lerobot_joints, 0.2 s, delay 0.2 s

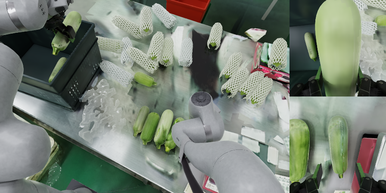R joints 14 14 4 -126 -20 137 22, 534 -131 126, 6 -22 -97, 20 -95 23, 71. L joints 5 5 26 -95 -6 114 31, 573 572 442, 26 8 -96, 4 -100 -7, 65. Camera 160 -5 1032, 43 20 -88, 42 -91 0
{"right_j1.pos": 13.9, "right_j2.pos": 14.3, "right_j3.pos": 3.7, "right_j4.pos": -125.9, "right_j5.pos": -20.4, "right_j6.pos": 137.2, "right_j7.pos": 21.8, "right_grip.pos": 81, "left_j1.pos": 5.2, "left_j2.pos": 4.6, "left_j3.pos": 25.8, "left_j4.pos": -95.1, "left_j5.pos": -6.0, "left_j6.pos": 113.9, "left_j7.pos": 31.0, "left_grip.pos": 74}

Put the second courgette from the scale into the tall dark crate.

{"right_j1.pos": 14.4, "right_j2.pos": 17.0, "right_j3.pos": 2.6, "right_j4.pos": -126.7, "right_j5.pos": -23.1, "right_j6.pos": 139.8, "right_j7.pos": 21.9, "right_grip.pos": 82, "left_j1.pos": 14.5, "left_j2.pos": 17.8, "left_j3.pos": 28.9, "left_j4.pos": -85.5, "left_j5.pos": -9.5, "left_j6.pos": 120.5, "left_j7.pos": 40.4, "left_grip.pos": 27}
